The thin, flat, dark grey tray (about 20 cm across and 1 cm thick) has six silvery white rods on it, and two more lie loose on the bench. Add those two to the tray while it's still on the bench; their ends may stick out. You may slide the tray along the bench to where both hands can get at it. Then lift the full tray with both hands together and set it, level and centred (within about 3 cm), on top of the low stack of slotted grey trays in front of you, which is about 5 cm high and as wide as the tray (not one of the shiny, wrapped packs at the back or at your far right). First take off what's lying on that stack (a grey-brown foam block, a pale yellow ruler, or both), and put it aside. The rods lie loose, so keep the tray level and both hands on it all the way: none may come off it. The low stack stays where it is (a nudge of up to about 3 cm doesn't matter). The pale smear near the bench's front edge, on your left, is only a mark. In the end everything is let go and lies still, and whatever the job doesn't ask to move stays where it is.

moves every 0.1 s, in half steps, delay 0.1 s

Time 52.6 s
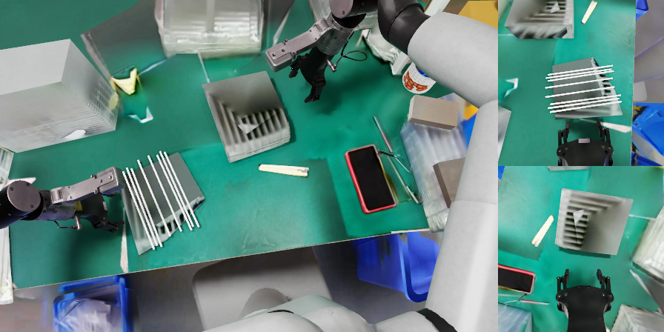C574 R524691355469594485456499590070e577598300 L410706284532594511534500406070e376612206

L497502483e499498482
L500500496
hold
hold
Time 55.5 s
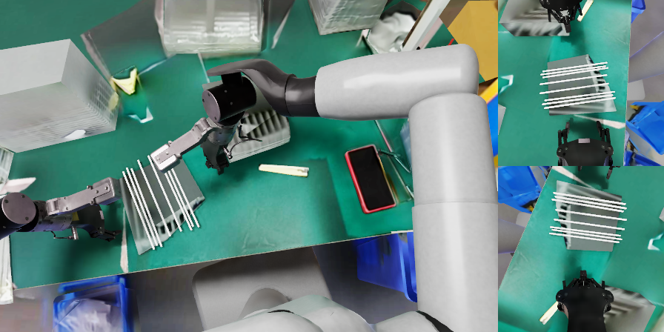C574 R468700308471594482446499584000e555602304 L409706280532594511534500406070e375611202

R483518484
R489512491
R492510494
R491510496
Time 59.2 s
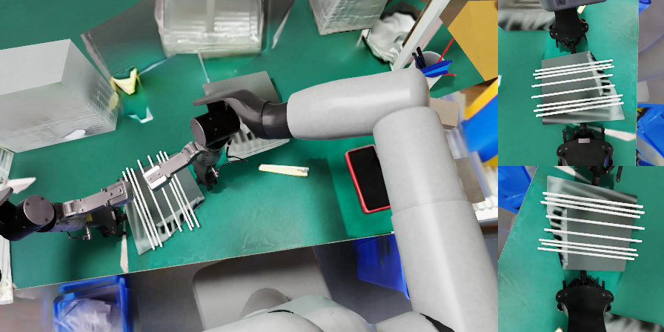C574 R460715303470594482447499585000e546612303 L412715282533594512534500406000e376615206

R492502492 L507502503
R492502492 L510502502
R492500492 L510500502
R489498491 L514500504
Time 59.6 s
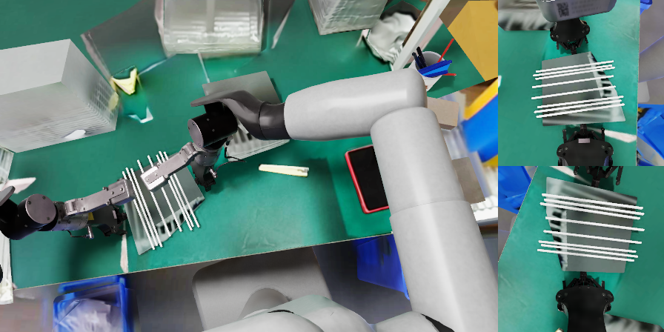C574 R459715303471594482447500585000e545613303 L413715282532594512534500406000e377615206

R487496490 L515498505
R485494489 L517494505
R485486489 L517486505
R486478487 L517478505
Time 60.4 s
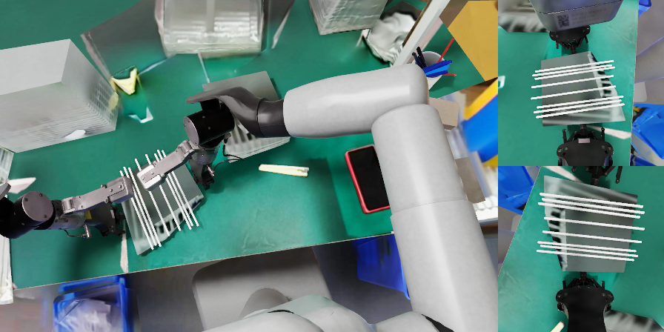C574 R459711303472595483447500585000e545610303 L413711282531594511535499406000e376613205

R486490487498496505500 L515492506
R486490487 L515492506
R487490485 L515492506
R487490485 L514492508
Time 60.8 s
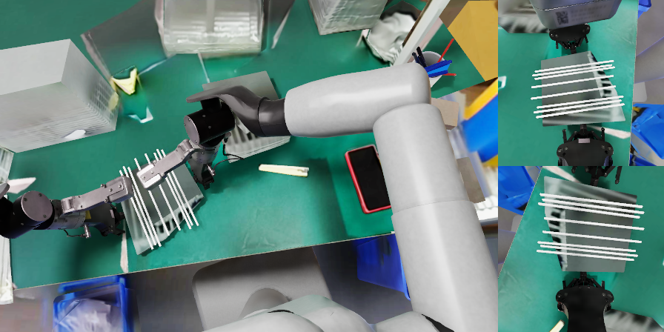C574 R459710303472594483447500585000e546610303 L413711282531594511535499406000e376613205

R486490487 L514492508
R485490489 L515492506
R485490489 L515492506
R486490487 L514492508
R486490487 L516492509
R485490489 L516492509
R485490489 L514492508
R483482488 L516484509
R484474486 L517476510
R484466486 L517466510
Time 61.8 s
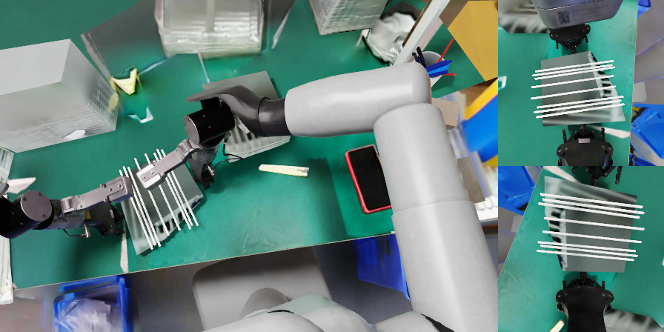C574 R459710303472594483447499585000e546609303 L413710282531594511535499406000e376613205

R484462486 L518462508
R482460486 L517462510
R483458484 L517462510
R485470485498496504500 L518472508
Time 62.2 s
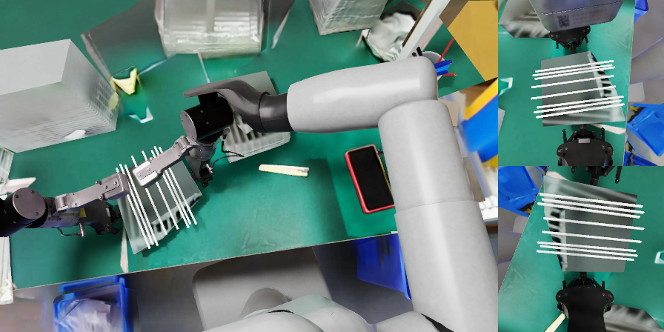C574 R459705303472595483447500585000e547607303 L413705282531594511536499407000e376611204

R484482486498496504500 L518484508
R485488485496496505500 L519490506
R483488484496496505500 L516490507
R483488484498496505500 L516490507
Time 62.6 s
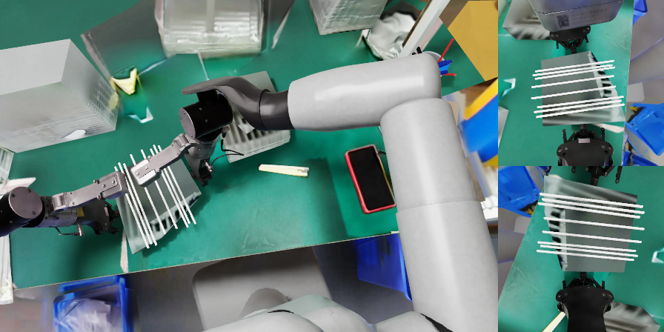C574 R459703303472595483447500585000e547605304 L413703282531594511535499407000e376611203

R483490484498496504500 L516490507
R483490484498496504500 L516490507
R483490484498496504500 L516490507
R483488484498496505500 L518490508
R483488484498496505500 L518490508
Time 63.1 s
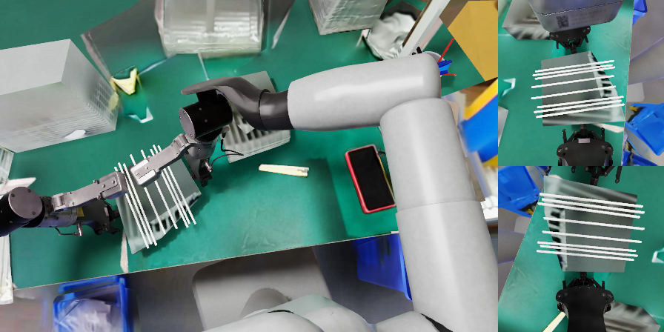C574 R459703303473595483447500585000e547605304 L413703282531594511535499407000e376611203

R483488484498496505500 L518490508
R483488484498496505500 L518490508
R483488484498496505500 L518490508
R484480486498496505500 L518480508
R484470486498496505500 L520470509
R489464491498496504500 L524466515
R494464493 L527468518
R498472499498496505500 L533476523
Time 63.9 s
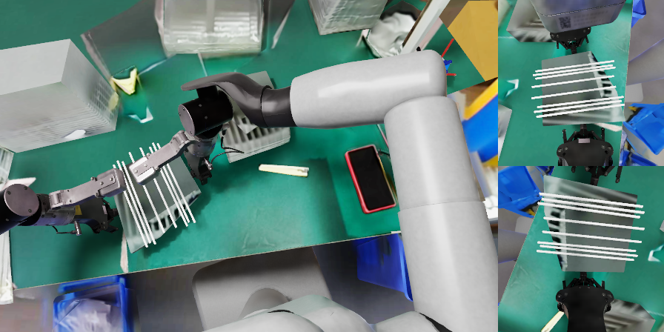C574 R459699304472595483447500585000e548604304 L413700283531594511536499407000e376610203

R503480503498498505500 L537482525
R505486504 L538486528502504496500
R505490502 L537488530502506496500
R505490502 L540488529503506497500
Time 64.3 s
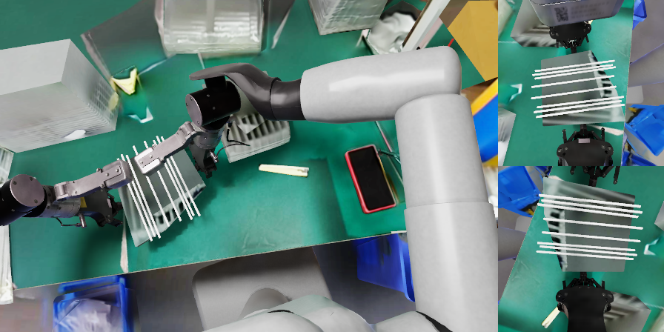C574 R463698307472594484448499586000e552602304 L417698286531595511535499407000e376610207

R505490502 L540488529503504497500
R505490504 L540488529504504495500
R505490504498498504500 L540490529502506495500
R505490504 L540490529502506496500
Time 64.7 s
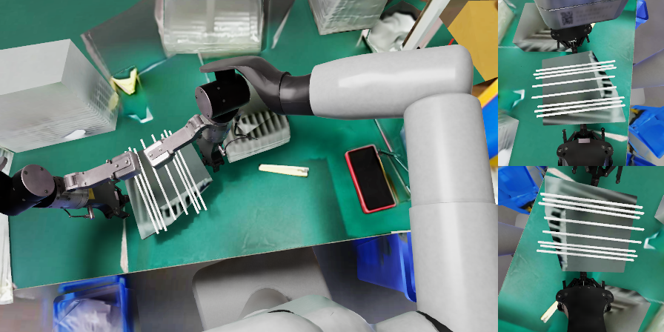C574 R467698311472595484448499586000e555601304 L421698290531595511535499406000e377611211

R505490504 L541490527502506496500
R505490504 L541490527502506495500
R505490504 L540488529504504495500
R505490504498498505500 L541490527503504497500
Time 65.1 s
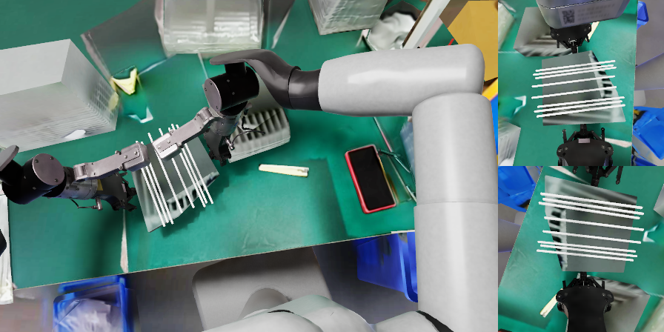C574 R471697314472595484449499586000e557601304 L424698295531595510534499406000e379612217

R505490504 L541490527502506496500
R507490505 L541490527502506496500
R504490506 L541488527502504496500
R504492506498498504500 L541488527502504495500
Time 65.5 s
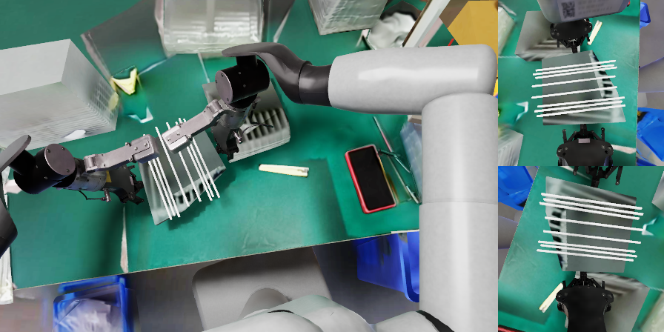C574 R475697318471594484450499586000e560600304 L428698299531595510533499406000e380612221

R504492506 L540488529504506495500
R504490506 L540490529503506497500
R506490507e512506499 L541490527502506496500
R504490506e513508499 L541488527502504495500
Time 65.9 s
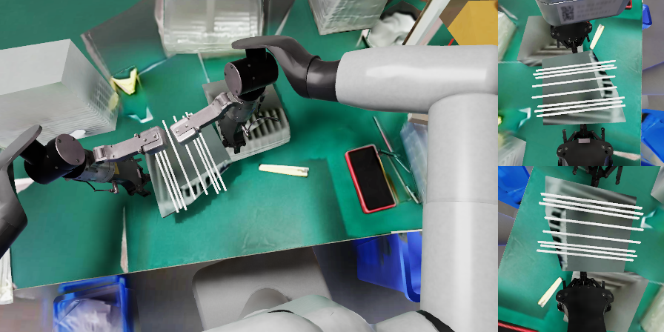C574 R479697322472595484450499587000e563600303 L432698303531595510532499405000e383613226

R502492505498498505500 L539488526502504496500
R502492505 L539490526
R502490505498498504500 L539490526503504497500
R503492503 L539488526504504495500
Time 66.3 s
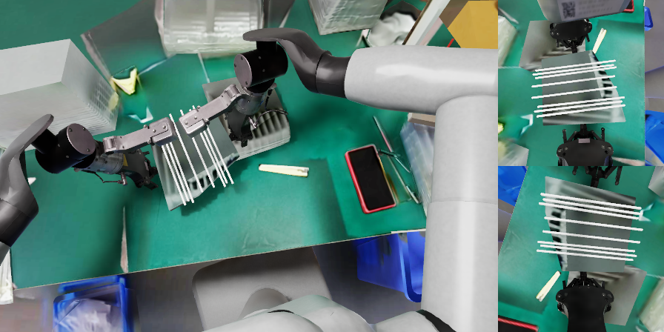C574 R483697326471594485451499587000e566601303 L436698307531595509532499405000e385614231

R505492504 L541488527502506495500
R506492507 L541490527502506496500
R505492509498498504500 L543490526502506496500
R504492506 L541488525502504496500
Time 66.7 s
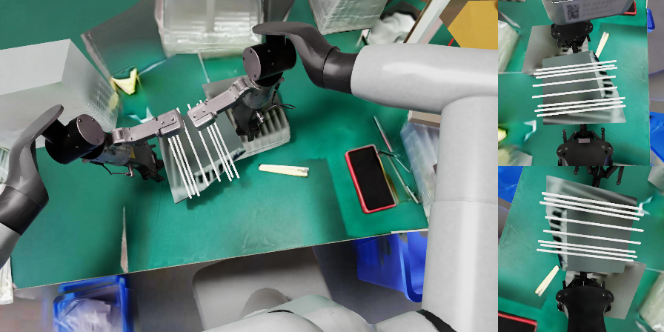C574 R487697329471595485452499588000e567601303 L440698311531595509531499405000e388614235

R504490506 L541488527502504495500
R503490508 L541486527502506495500
R503492508 L541488525502506496500
R503492508498498504500 L541488525503504497500
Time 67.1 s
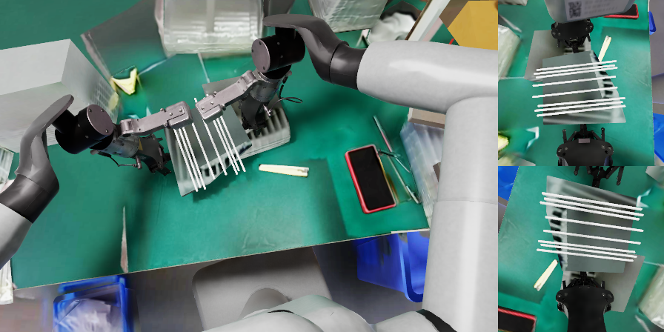C574 R491697333471595485452499588000e569601302 L443698315531595509530499405000e391615240

R504492506 L541488525503504497500
R504492506 L541488525502506495500
R506494507 L541488525502506495500
R505494509498498504500 L542488528502504496500
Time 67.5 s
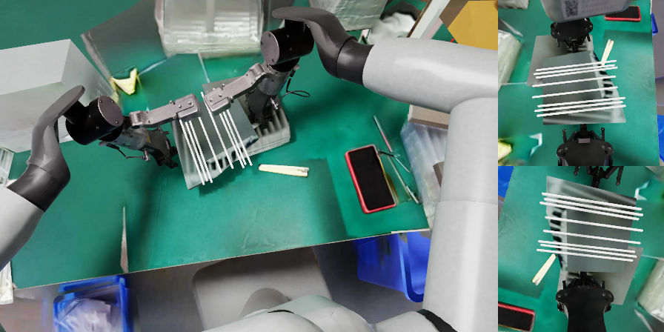C574 R495697337471595485453499588000e570601302 L447698320531595509529499404000e395615244

R505494509 L543488526502504496500
R506494507 L543488526502506496500
R505494504 L540488522502506495500
R504496506498498504500 L541488525504506495500
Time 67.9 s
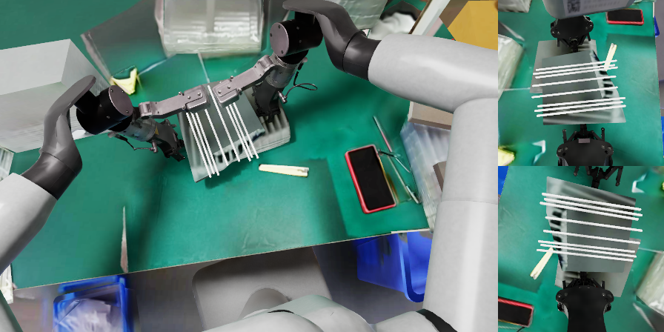C574 R499697341471595486454499589000e571601302 L451698324531595508528499404000e400616248

R504496506 L541488525502504496500
R506496507 L544488524502504496500
R504496506 L542488523502504496500
R504496506498498504500 L541488525502506496500
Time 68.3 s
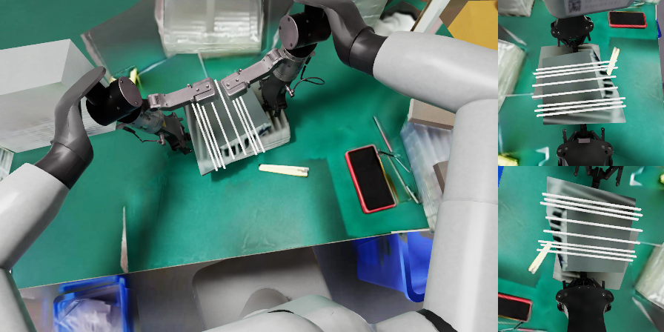C574 R503697344471595486455499589000e572601302 L455698328531595508528499404000e404616252

R506496507 L543488526504506495500
R505496509 L541488525504506495500
R502496505 L540490522502506496500
R502496505497498503500 L540490522
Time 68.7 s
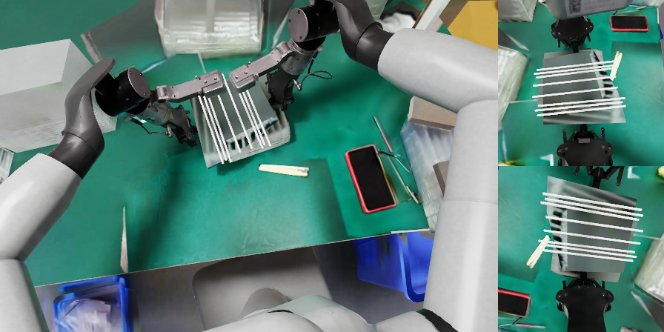C574 R507697348470594486455499589000e573602302 L459698332532594508527500404000e409616255

R501496507 L540490522
R500496509 L540492522
R499496506 L539492521
R499498506498498504500 L539494520502506496500
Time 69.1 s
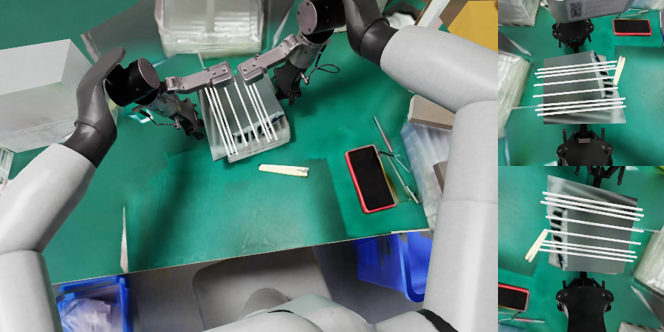C574 R511697352470594486456500590000e572603302 L463698337532594508526499404000e416617259

R499500506 L538498519502506496500
R495504502 L533504515
R489508500 L531506509e529496513
R485510495e485498504 L526510505e522496510
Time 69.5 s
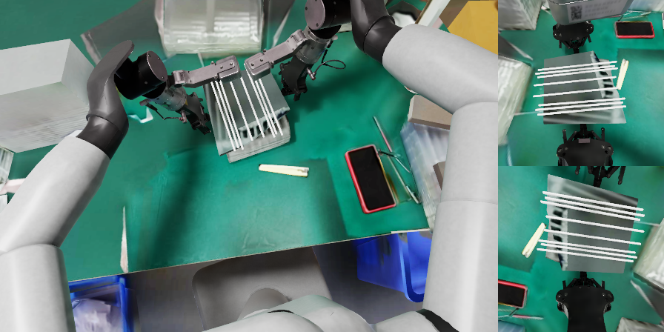C574 R515698355470594486457500590000e572604302 L466699340533594508525500403000e421617261

R482512492e485496504 L522508505
R482510492 L521508503
R481508494 L522510499
R482506492 L519506497
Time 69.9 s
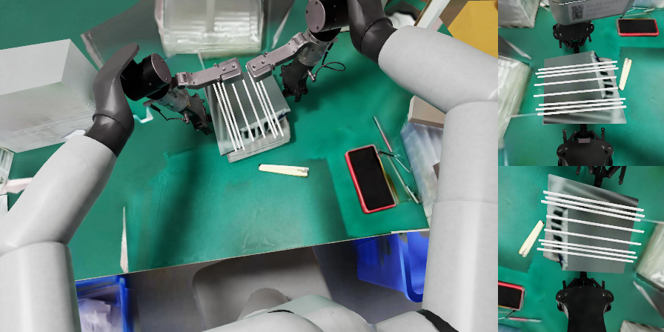C574 R515701355470594486457500590000e570605302 L467702341532594508525500403000e424617262

R484502491 L518500499
R492498494 L509496495
R501496498 L501496494
R512496503 L491494491
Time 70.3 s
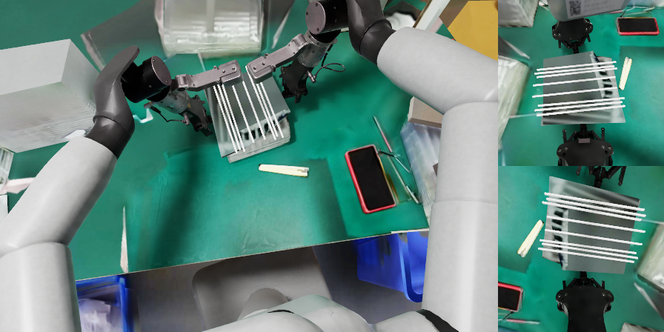C574 R515702355469594485456500590000e570605302 L467703340533594508524500403000e423618262

R521496507 L482494492
R516498503 L484494497
R516494503500500500530 L486490496500500500530
R520488504500500500530 L483484495500500500530
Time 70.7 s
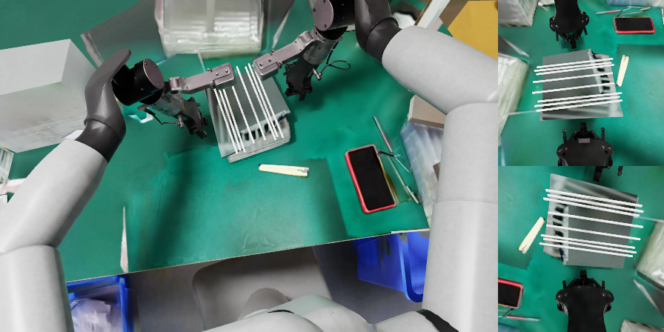C574 R518701356468594485456499590004e571605302 L464702339534594508524500403004e420617260

R517478505500500500540e504478500 L482478496500500500540
R514474504500498500540e503476499 L486472498500500500540
R511472505501498498535 L492470499500500500535
R508470501501498498519 L492468499502500501519
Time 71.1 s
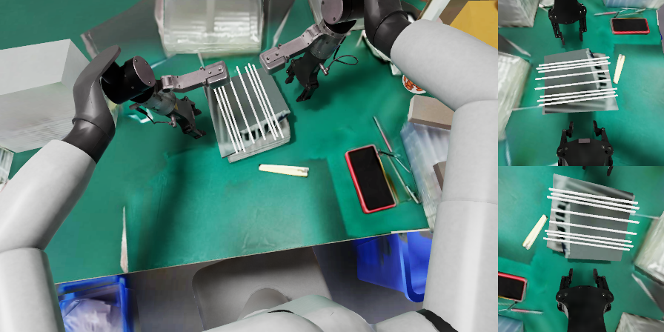C574 R521698357468594485456499590051e572603302 L461699337534594507523499403052e416615259

R506470501501498498507 L494468499502500501506
R506472501 L495470502
R504482500 L499482502
R503494499 L499492502
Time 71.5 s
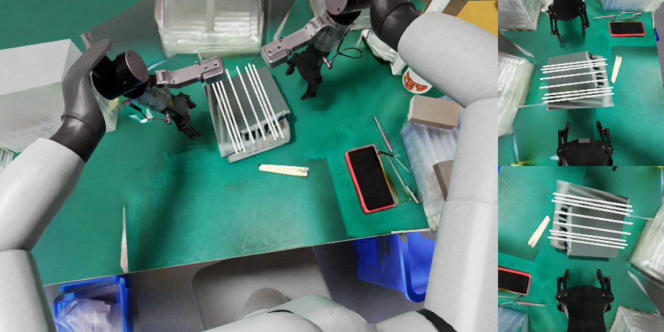C574 R522692358469594485456499590070e573599301 L459693337533594508523500403070e414612259

hold
hold
hold
hold
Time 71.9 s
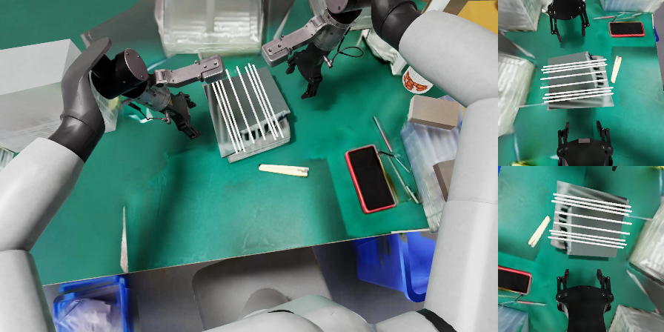C574 R522691358469594485456499590070e574599301 L459692337533594508523500403070e413612259

hold
hold
hold
hold
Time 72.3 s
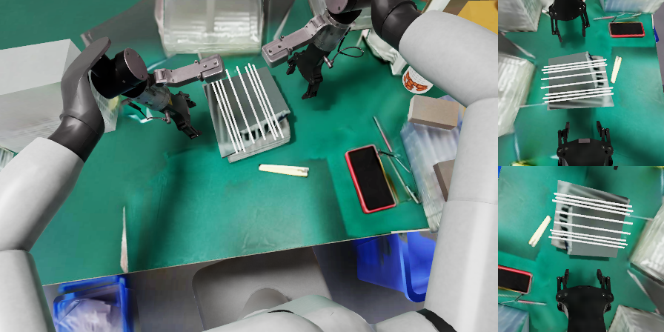C574 R522691358469594485455499590070e574599301 L459692337533594508523500403070e413612259

hold
hold
hold
hold
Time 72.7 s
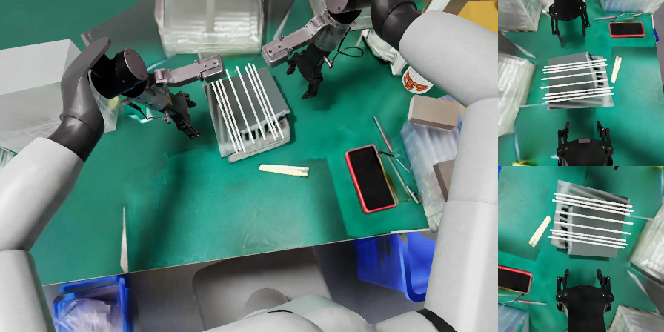C574 R522691357469594485455499590070e574599301 L459692337533594508523500403070e413612259

done
